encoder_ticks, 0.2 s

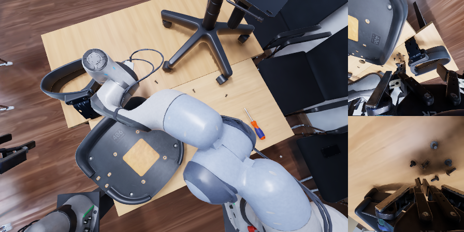R joints 36 68 17 -52 -19 136 -32, 602 224 45, 19 22 -96, -98 12 -17, 13. L joints -37 -85 38 -171 44 116 -13, 319 379 318, 45 -15 -88, 33 94 1, 71. Camera 290 -54 742, 18 -4 -98, -6 -100 3
2458,2819,2245,1451,1833,3591,1686,13,1630,1077,2480,104,2554,3364,1899,71

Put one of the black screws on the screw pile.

2470,2859,2235,1485,1822,3606,1673,0,1630,1077,2480,104,2554,3364,1899,70
